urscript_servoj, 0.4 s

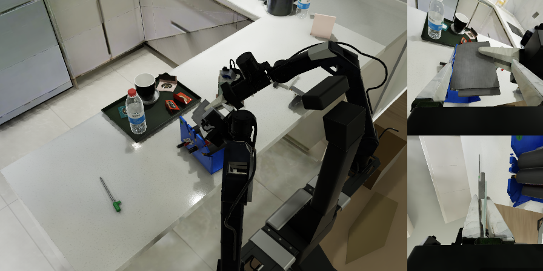R joints 35 115 -82 -1 20 66, 401 19 257, 43 74 -51, -13 -51 -85, 11. L joints -52 102 -45 -42 33 -40, 346 53 276, 92 -31 -26, -13 -84 53, 96. Camera -235 649 1148, 48 -45 -75, -69 -73 0
servoj([0.6077, 2.0085, -1.4231, -0.0169, 0.3475, 1.1593]) # right
rq_move(227) # right
servoj([-0.9142, 1.7731, -0.7864, -0.7275, 0.5704, -0.6978]) # left
rq_move(8) # left

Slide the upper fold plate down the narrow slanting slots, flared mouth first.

servoj([0.6080, 1.9943, -1.4103, -0.0458, 0.3486, 1.1675]) # right
rq_move(255) # right
servoj([-0.9549, 1.7292, -0.7334, -0.7103, 0.6154, -0.7009]) # left
rq_move(4) # left
